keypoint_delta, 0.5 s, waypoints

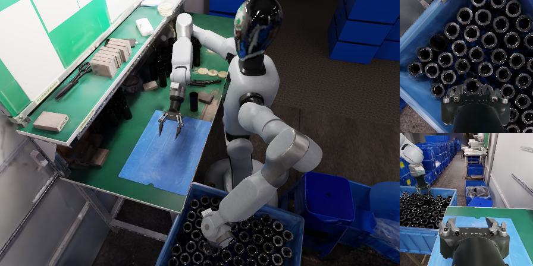R -149 901 728, -21 50 -84, -97 0 25, 75. L 60 1113 284, 0 100 0, 90 0 43, 46. Camera 1093, 0 77 64, 100 0 0

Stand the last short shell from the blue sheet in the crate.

R500500500505500499496500501 L501544499488499495512500506
